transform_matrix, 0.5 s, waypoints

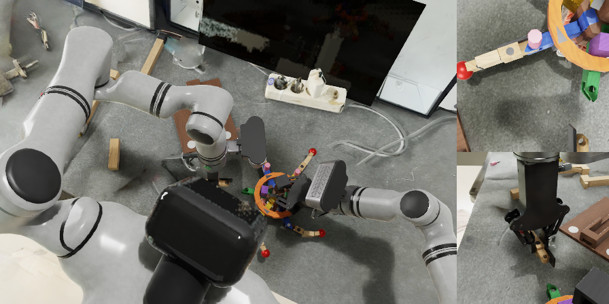R 298 -22 104, -5 71 -71, 100 8 0, 26. L 249 121 77, 0 1 -100, -87 -48 -1, 15. Camera 2 -65 1013, 32 19 -93, 51 -86 0
right matrix: -0.056 0.997 -0.053 0.298 0.704 0.077 0.706 -0.022 0.708 0.002 -0.706 0.104; gripper: 0.026
left matrix: 0.485 -0.875 0.003 0.249 -0.875 -0.485 0.011 0.121 -0.008 -0.008 -1.000 0.077; gripper: 0.015

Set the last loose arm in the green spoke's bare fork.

right matrix: -0.057 0.997 -0.053 0.298 0.703 0.077 0.707 -0.022 0.709 0.003 -0.705 0.104; gripper: 0.000
left matrix: 0.429 -0.903 0.001 0.254 -0.903 -0.429 0.012 0.105 -0.011 -0.006 -1.000 0.067; gripper: 0.000
